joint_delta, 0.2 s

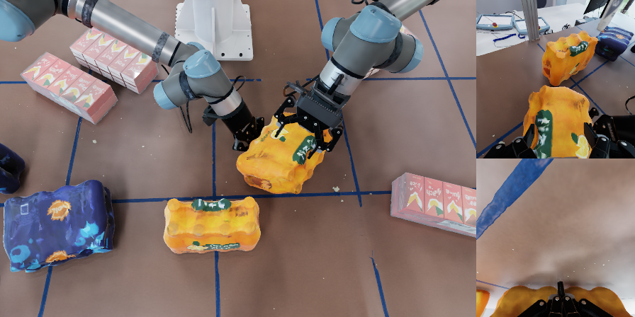R joints 20 -39 58 -30 86 -154, 474 123 17, 41 52 -75, -79 61 -1, 0. L joints -40 -113 -98 -128 -106 -37, 531 176 153, 35 -37 -86, -60 -79 10, 88. Camera 852 -4 791, -42 7 -90, 6 100 5

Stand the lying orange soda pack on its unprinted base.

R489449567489486501500 L551485442599585521499
